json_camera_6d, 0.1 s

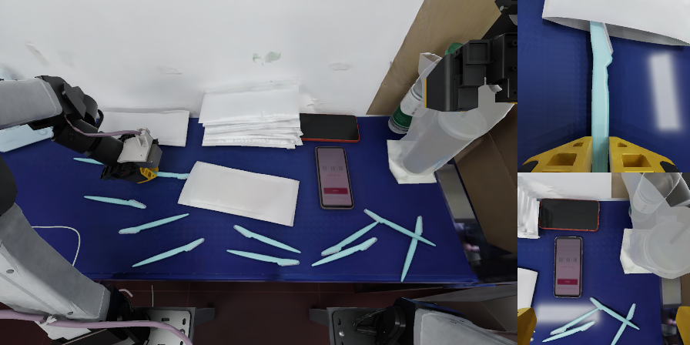R 274 -98 317, 0 -2 100, 100 -1 0, 94. L -248 -2 585, 54 41 73, -8 89 -44, 9. Camera 541, -1 -45 -89
{"right": {"position": [0.274, -0.098, 0.317], "rotation": [-0.014, -1.000, -0.018, 1.000, -0.014, -0.002], "gripper": 0.094}, "left": {"position": [-0.248, -0.002, 0.585], "rotation": [0.839, -0.183, -0.512, -0.077, 0.892, -0.445], "gripper": 0.009}}

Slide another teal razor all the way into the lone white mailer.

{"right": {"position": [0.274, -0.098, 0.317], "rotation": [-0.015, -1.000, -0.019, 1.000, -0.015, -0.002], "gripper": 0.094}, "left": {"position": [-0.226, 0.000, 0.590], "rotation": [0.826, -0.153, -0.543, -0.128, 0.886, -0.446], "gripper": 0.000}}
